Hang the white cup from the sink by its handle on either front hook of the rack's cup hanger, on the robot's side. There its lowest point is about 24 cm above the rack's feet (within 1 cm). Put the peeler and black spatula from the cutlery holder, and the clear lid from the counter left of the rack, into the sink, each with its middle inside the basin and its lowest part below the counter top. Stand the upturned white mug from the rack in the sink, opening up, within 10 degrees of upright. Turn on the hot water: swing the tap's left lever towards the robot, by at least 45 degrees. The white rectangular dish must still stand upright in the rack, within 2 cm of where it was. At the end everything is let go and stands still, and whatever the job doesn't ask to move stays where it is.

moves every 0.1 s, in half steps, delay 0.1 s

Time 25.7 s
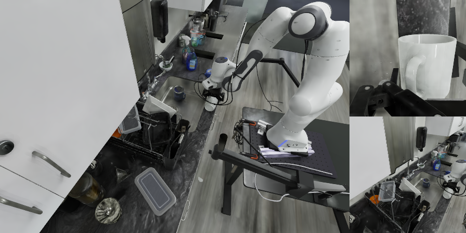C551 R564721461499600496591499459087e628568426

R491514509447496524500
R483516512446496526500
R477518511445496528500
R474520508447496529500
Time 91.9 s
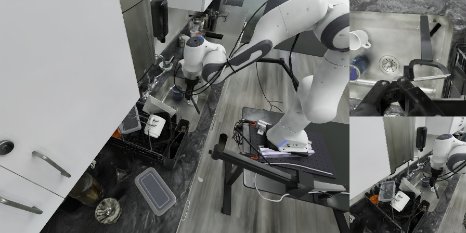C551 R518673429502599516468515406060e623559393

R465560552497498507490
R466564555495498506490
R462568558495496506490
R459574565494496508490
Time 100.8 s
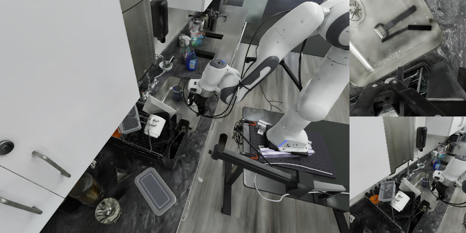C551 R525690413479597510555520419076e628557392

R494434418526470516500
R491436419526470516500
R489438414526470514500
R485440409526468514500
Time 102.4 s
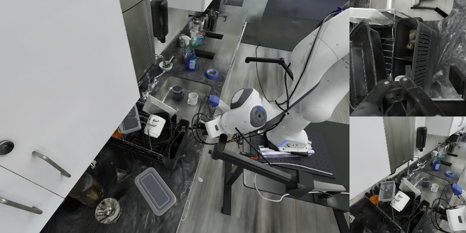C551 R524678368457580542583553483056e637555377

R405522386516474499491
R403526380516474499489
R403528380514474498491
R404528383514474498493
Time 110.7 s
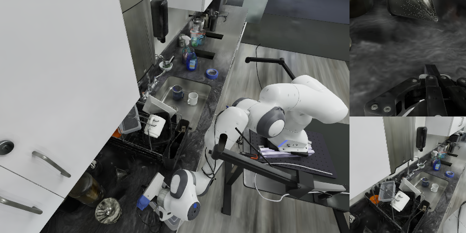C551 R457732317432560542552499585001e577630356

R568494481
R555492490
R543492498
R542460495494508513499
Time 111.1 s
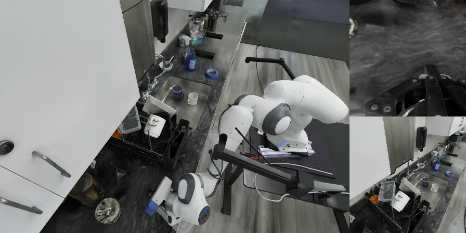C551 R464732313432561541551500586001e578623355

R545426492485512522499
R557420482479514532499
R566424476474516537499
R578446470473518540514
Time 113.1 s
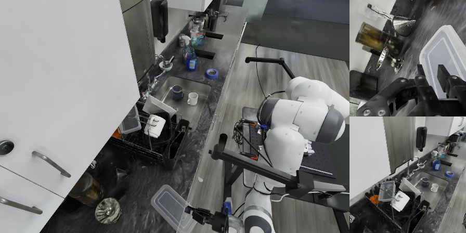C551 R511716290410519539533588533024e595608333

R529506471484512517507
R523504473484512515507
R522504475486512516505
R522506475487512514500
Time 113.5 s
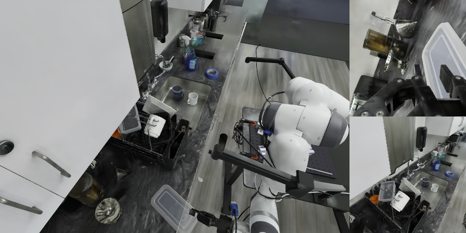C551 R515716287410516540528592527031e597610331

R522508477487512514500
R522508477488512512500
R522508477488512512500
R518508480491510511500
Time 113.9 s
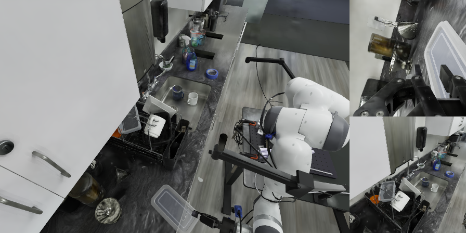C551 R517716286410513541524595522031e598612329

R515508483492510507500
R511508485495508506500
R508508488496508505500
R508508488496508505500
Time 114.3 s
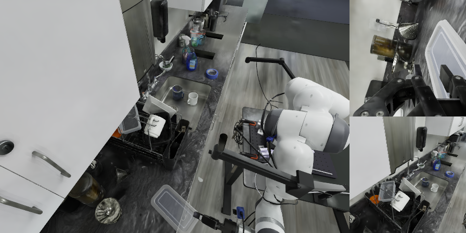C551 R518716285410512541522596520031e598613328

R508508488497508503500
R505508489497506503500
R502506490
R500502496
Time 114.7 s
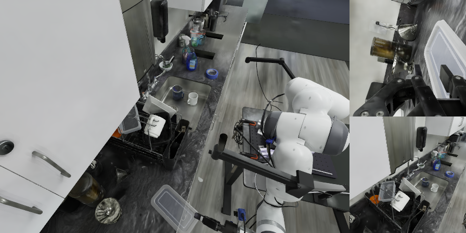C551 R519717284411512543521596518031e599615327

hold
hold
R499496502
hold
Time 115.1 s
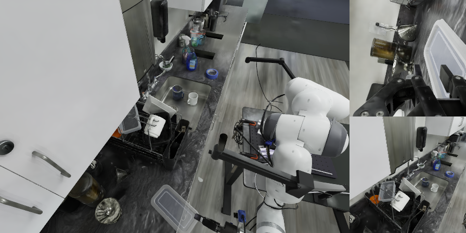C551 R519717283411511544521596517031e599617326

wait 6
R508508484497500505500e496522498
R525528454488502516500e491580491
R537548440477508527500e488636492
R533560452476514529500e488654492
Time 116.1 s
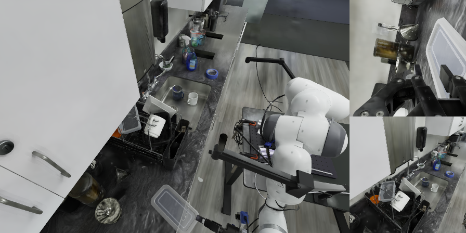C551 R523716278410508543515598513031e598622326

R514560480483516518500e493628497
R495550502491514511500
R483532508495510506500
R483514503497506503500
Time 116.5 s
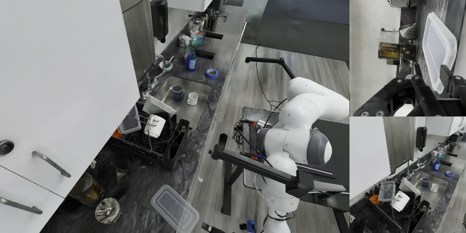C551 R526723276412504548508599506031e597634325

R487506499
R490506498
R494508499
R497510501
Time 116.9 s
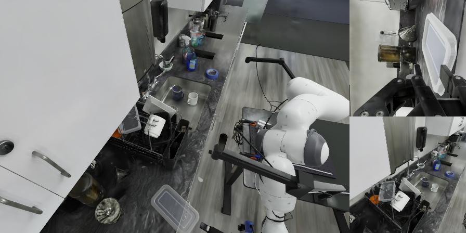C551 R525723276413505549507600504031e597636325

R499508502
hold
hold
R499496497
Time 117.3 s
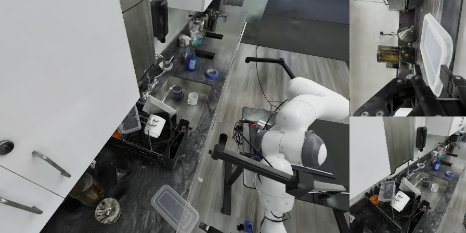C551 R525725276413504549507600504031e597638325

R499494497
R499496497
hold
hold
hold
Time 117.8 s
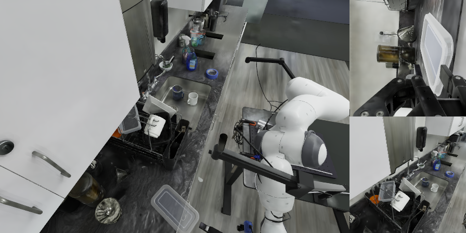C551 R525724276413505549508600504031e597638325

hold
hold
R497524503495500506520
R492550503490504513520
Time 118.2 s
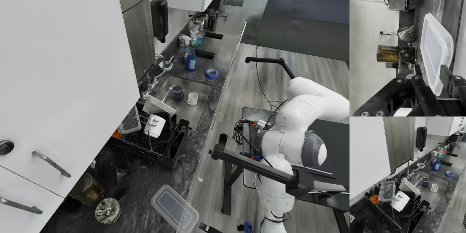C551 R525724276413504549508600504033e597638325

R494550504490504513517
R482548511491504511507
R471536515491502509500
R460522519492500507500
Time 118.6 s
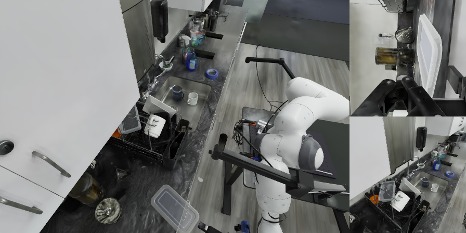C551 R523730278414502551504600502051e598643325

R459516518493500506500e503504499
R461516517492498503500e501498498
R473514512493498501500
R481510507493500501500
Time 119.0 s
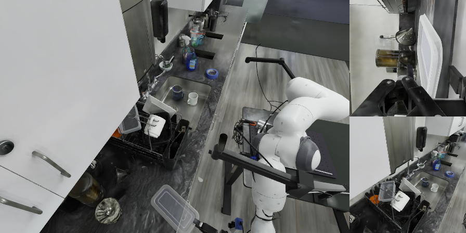C551 R516731281414500551502600503051e598645326

R487508505494500499500
R485508504492500498500
R484508506492500498500
R482508510492500498500
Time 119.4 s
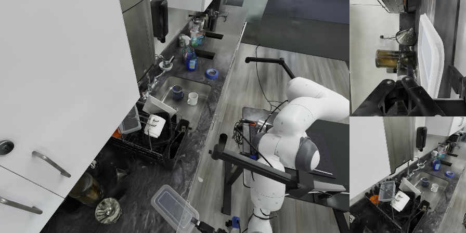C551 R514731282414500551501600503051e597645326

R482510510492500498500
R485510509492500498500e503486495
R490510507492500498500e505486494
R495506502494498499500
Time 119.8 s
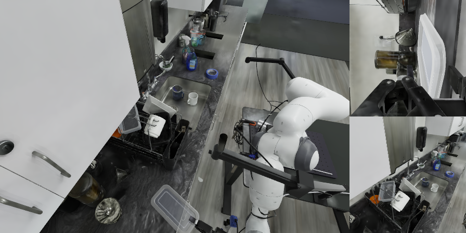C551 R512732283414500551502600502051e597645326

R500504496494498499500
R503504495494498499500
R502504496494498499500
R502502496494498499500
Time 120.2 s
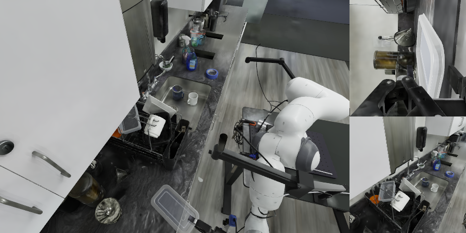C551 R512732283414501551502600502051e597645326

hold
hold
hold
R503502503
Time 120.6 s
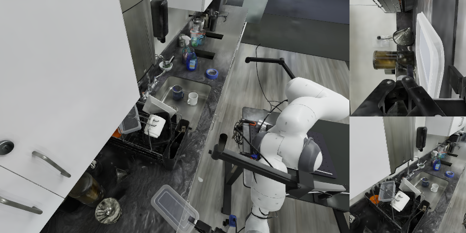C551 R512732283414502550502600499051e598644325

R503502503
hold
hold
hold
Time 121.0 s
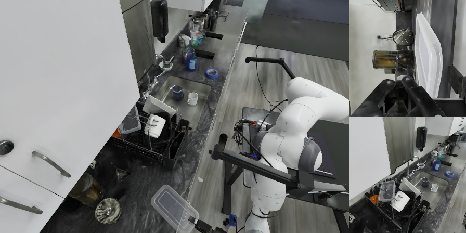C551 R513732283413502550502600499051e598643325

hold
hold
hold
hold
hold
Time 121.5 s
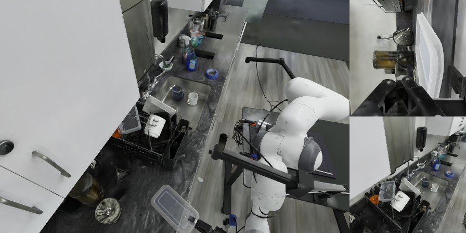C551 R512732283413502550502600500051e598643326

hold
hold
R501500498500502500460
R501500498500502500460
R501500498500502500460
